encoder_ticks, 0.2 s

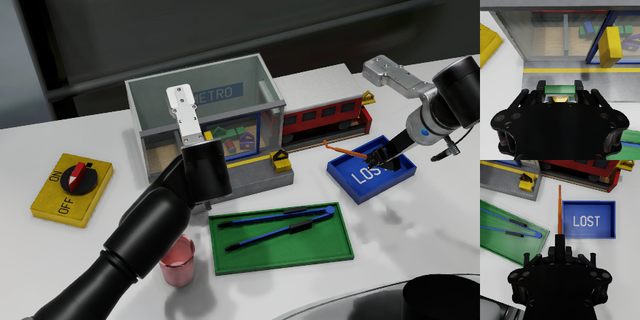R joints 97 65 -101 -113 133 47 -47, 445 -224 178, 40 13 -91, 30 -95 0, 15. L joints -48 25 59 -95 -101 33 78, 551 98 110, 65 3 -76, 4 -100 0, 34. Camera -133 180 951, 63 -16 -76, -25 -97 0
3156,2793,904,757,3559,2586,1515,15,1501,2330,2717,971,894,2427,2936,34

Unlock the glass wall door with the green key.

3156,2768,901,741,3575,2564,1492,0,1499,2332,2720,971,892,2424,2935,0
